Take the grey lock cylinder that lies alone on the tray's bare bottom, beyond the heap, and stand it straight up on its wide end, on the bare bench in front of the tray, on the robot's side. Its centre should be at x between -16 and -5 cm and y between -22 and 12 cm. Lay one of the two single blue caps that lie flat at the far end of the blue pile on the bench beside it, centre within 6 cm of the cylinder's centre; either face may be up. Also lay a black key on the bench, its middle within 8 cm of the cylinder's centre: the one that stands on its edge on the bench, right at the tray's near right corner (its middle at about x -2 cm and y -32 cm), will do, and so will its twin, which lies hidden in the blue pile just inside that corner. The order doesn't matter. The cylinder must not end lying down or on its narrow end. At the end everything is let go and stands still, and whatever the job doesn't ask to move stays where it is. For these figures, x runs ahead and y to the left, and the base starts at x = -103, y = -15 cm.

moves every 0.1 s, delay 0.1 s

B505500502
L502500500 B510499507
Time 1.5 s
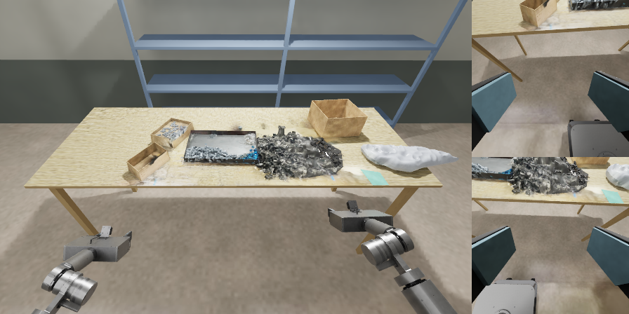C543 R595673368498569573600498504082e604633254 L394685350496568573600505501082e394636234 E500543

L502500500 B515499511
B518499512
B519499513
B519498514
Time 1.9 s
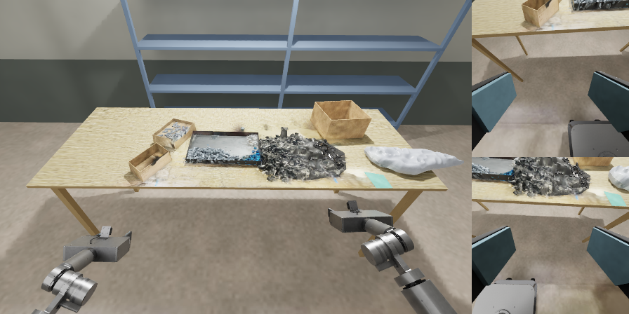C543 R595673368498569573600498504082e604633253 L394685350496568573600505501082e394636233 E500543

B519498514
B519498515
B519498515
B519498514
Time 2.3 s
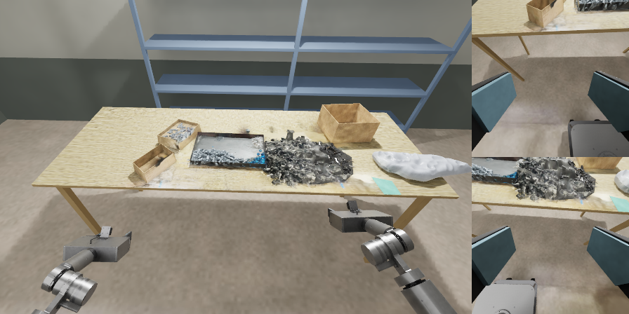C543 R595673368498569573600498504082e604633253 L394685350496568573600505501082e394636233 E500543

B519498514
B519498514
B519498514
B519498515
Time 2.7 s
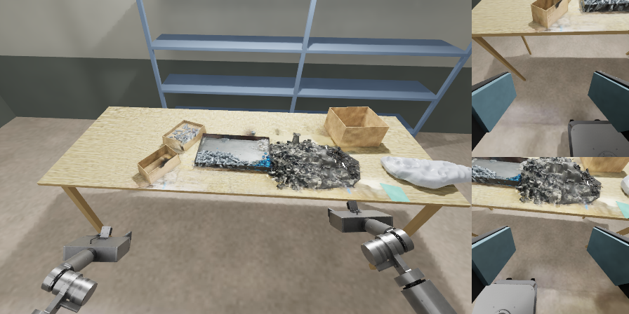C543 R595673368498569573600498504082e604633253 L394685350496568573600505501082e394636233 E500543

B519498515
B519498515
B520498514
B520498514
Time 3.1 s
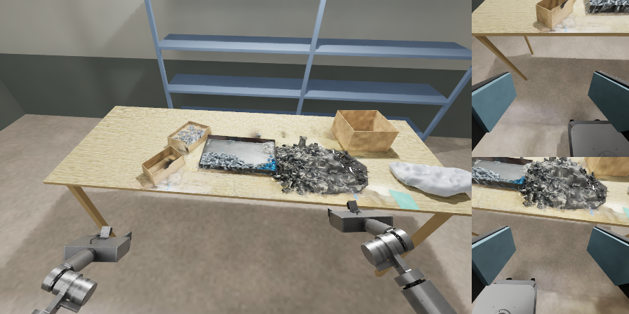C543 R595673368498569573600498504082e604633253 L394685350496568573600505501082e394636233 E500543

B520498514
B519498514
B519498515
B519498515
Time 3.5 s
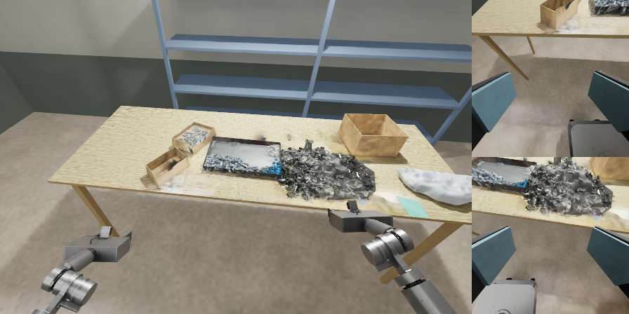C543 R595673368498569573600498504082e604633253 L394685350496568573600505501082e394636233 E500543

B519499515
B519499514
B519499514
B519499514
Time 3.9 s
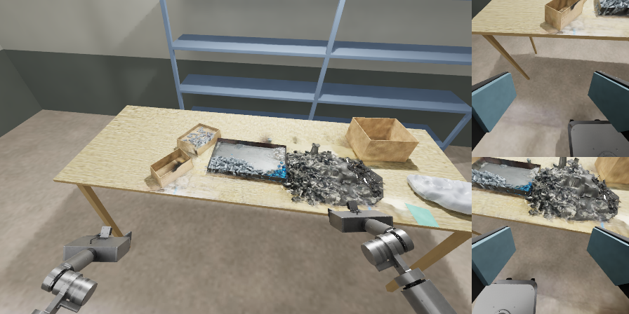C543 R595673368498569573600498504082e604633253 L394685350496568573600505501082e394636233 E500543

B519499515
B520500515
B520500515
B520500514
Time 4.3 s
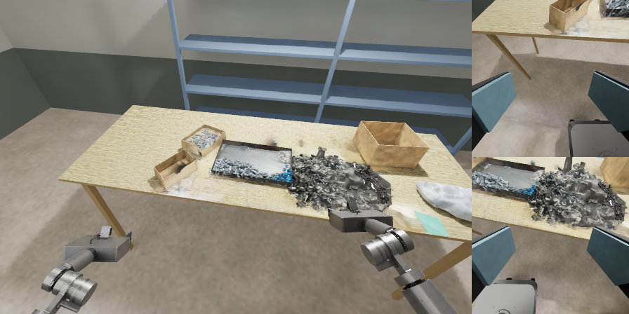C543 R595673368498569573600498504082e604633253 L394685350496568573600505501082e394636233 E500543

B520500514
B519499514
B519499514
B519499515
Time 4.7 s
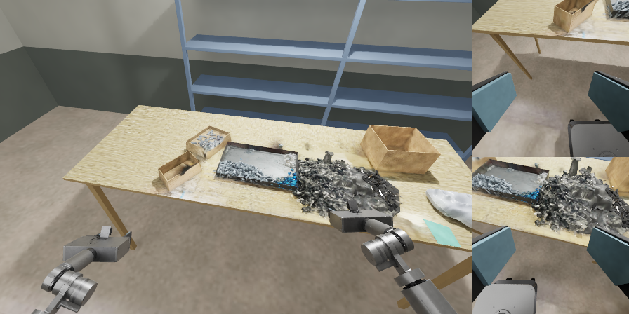C543 R595673368498569573600498504082e604633253 L394685350496568573600505501082e394636233 E500543

B519500514
B520500514
B520500514
B520500515
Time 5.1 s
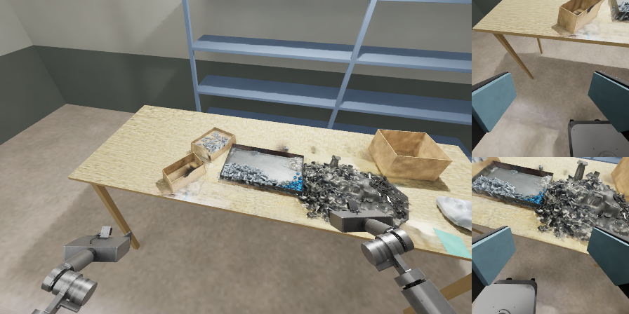C543 R595673368498569573600498504082e604633253 L394685350496568573600505501082e394636233 E500543

B519499515
B519499515
B519499514
B519500514
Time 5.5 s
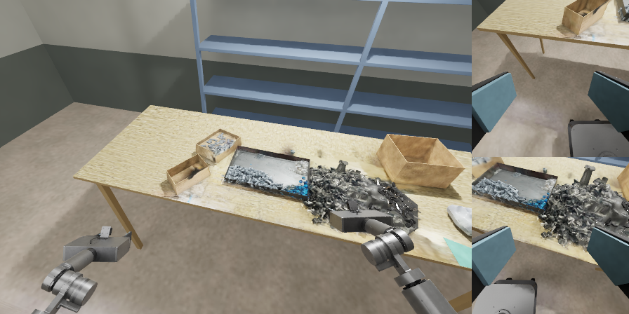C543 R595673368498569573600498504082e604633253 L394685350496568573600505501082e394636233 E500543

B520500514
B520500515
B520500515
B520499515
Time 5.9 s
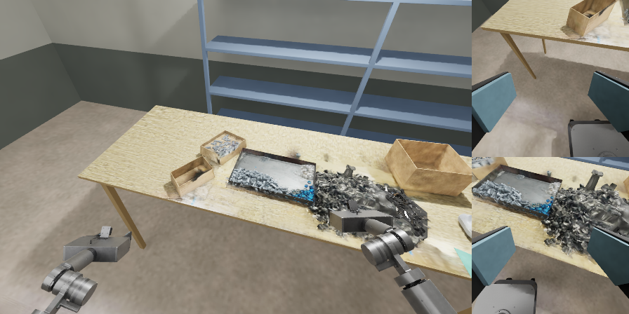C543 R595673368498569573600498504082e604633253 L394685350496568573600505501082e394636233 E500543

B519499514
B519499514
B519499514
B519500514
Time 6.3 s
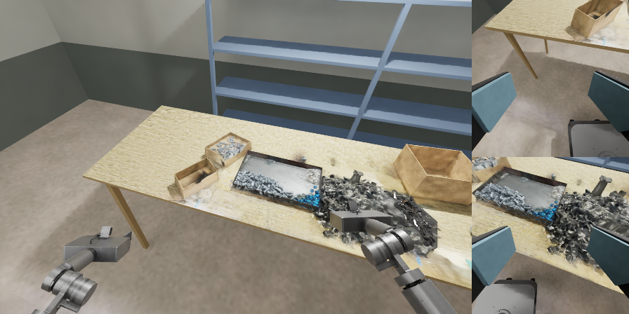C543 R595673368498569573600498504082e604633253 L394685350496568573600505501082e394636233 E500543

B520500515
B520500515
B520499514
B520499514
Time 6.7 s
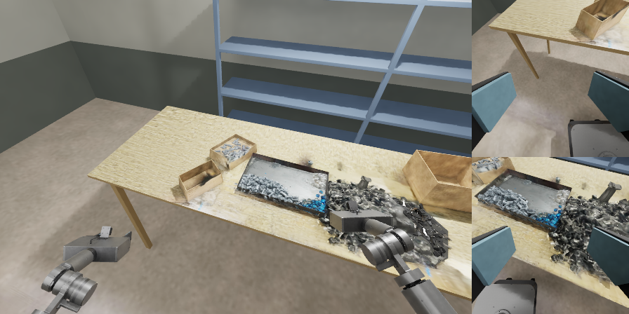C543 R595673368498569573600498504082e604633253 L394685350496568573600505501082e394636233 E500543

B519499514
B519499514
B519500515
B519500515
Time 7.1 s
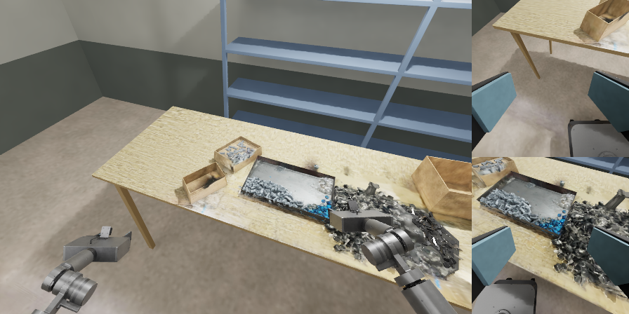C543 R595673368498569573600498504082e604633253 L394685350496568573600505501082e394636233 E500543

B520500515
B520499514
B520499514
B520499514
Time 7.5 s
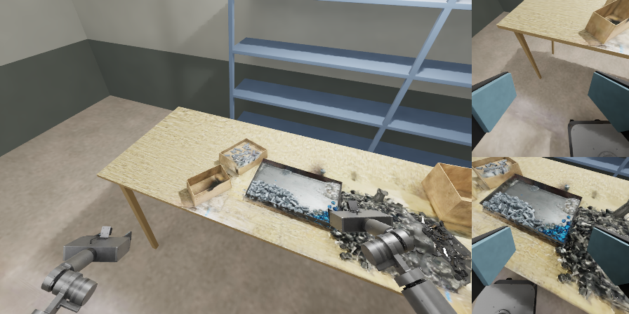C543 R595673368498569573600498504082e604633253 L394685350496568573600505501082e394636233 E500543

B519499514
B519499515
B519499515
B520500515
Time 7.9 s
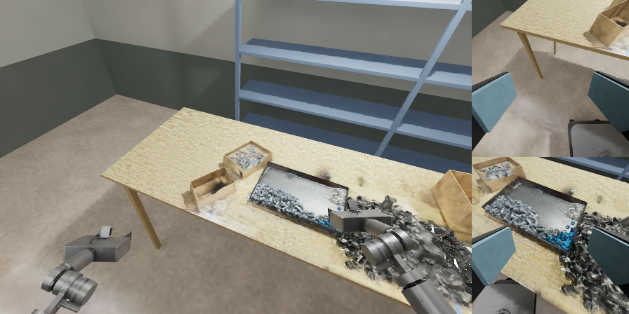C543 R595673368498569573600498504082e604633253 L394685350496568573600505501082e394636233 E500543

B520500514
B520500514
B520499514
B519499514
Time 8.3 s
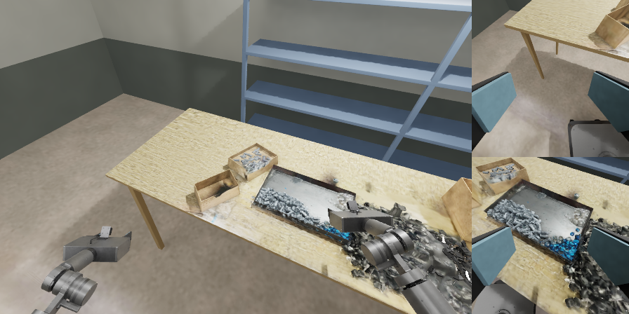C543 R595673368498569573600498504082e604633253 L394685350496568573600505501082e394636233 E500543

B519499515
B519499515
B520499515
B520499514
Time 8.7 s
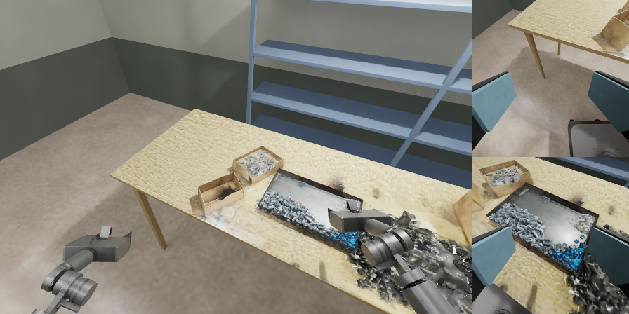C543 R595673368498569573600498504082e604633253 L394685350496568573600505501082e394636233 E500543

B520499514
B520499514
B520499515
B520499515
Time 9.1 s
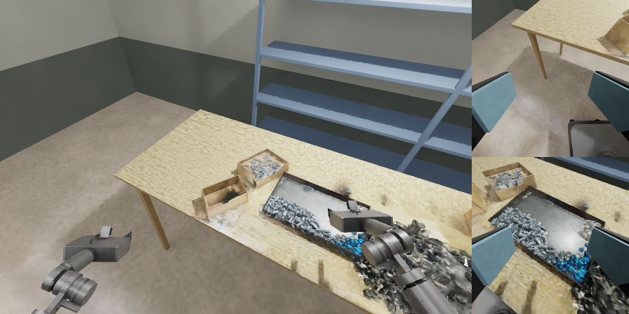C543 R595673368498569573600498504082e604633253 L394685350496568573600505501082e394636233 E500543

B519500515
B519500514
B519500514
B520499514
